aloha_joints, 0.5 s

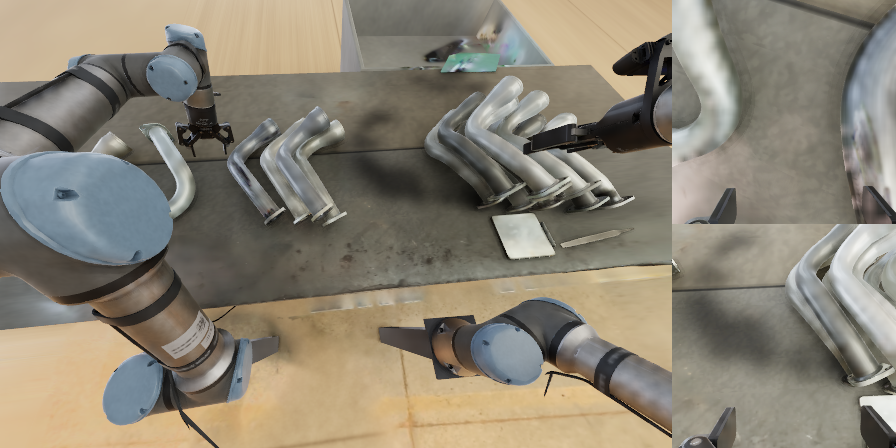R joints -73 -53 -111 -78 80 16, 372 -455 426, 49 -2 -87, -2 -100 1, 88. L joints -86 -118 -75 -90 105 -20, 623 359 177, -23 24 -94, 34 -89 -30, 88. Camera 81 -3 749, 42 -6 -91, -7 -100 3
[-1.509, -2.055, -1.315, -1.567, 1.827, -0.356, 1.00, -1.268, -0.931, -1.933, -1.368, 1.403, 0.277, 1.00]

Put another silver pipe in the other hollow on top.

[-1.233, -2.052, -1.357, -1.456, 1.921, -0.161, 1.00, -1.268, -0.931, -1.933, -1.368, 1.403, 0.277, 1.00]
